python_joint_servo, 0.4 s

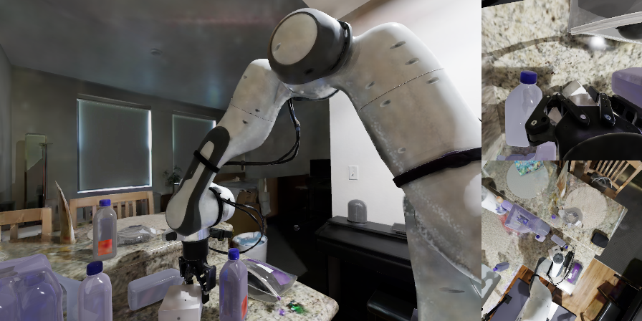R joints 17 21 -7 -129 5 148 -89, 527 89 23, -3 -1 -100, -99 -11 3, 66. Camera 30 398 406, 71 -71 1, -71 -71 -2
arm.servo_j([0.302, 0.372, -0.128, -2.244, 0.082, 2.589, -1.557])
arm.gripper.move(0.066)

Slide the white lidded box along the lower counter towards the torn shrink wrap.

arm.servo_j([0.390, 0.390, -0.113, -2.210, 0.080, 2.569, -1.414])
